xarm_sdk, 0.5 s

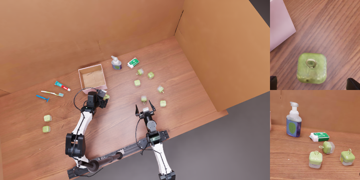R 242 -269 196, 99 -8 -7, -7 -98 18, 91. L 419 -20 102, 41 -48 -78, -76 -66 0, 68. Camera 3 -113 1429, 28 -11 -95, -37 -93 0
right.set_servo_cartesian([242.3, -268.7, 196.1, 111.9, -79.0, 63.7])
right.set_gripper_position(850)
left.set_servo_cartesian([418.7, -20.3, 101.5, 179.8, -39.0, -48.9])
left.set_gripper_position(634)

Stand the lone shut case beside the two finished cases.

right.set_servo_cartesian([242.3, -268.7, 196.2, 111.8, -79.0, 63.8])
left.set_servo_cartesian([424.0, -27.3, 75.8, 179.9, -39.4, -50.5])
left.set_gripper_position(631)
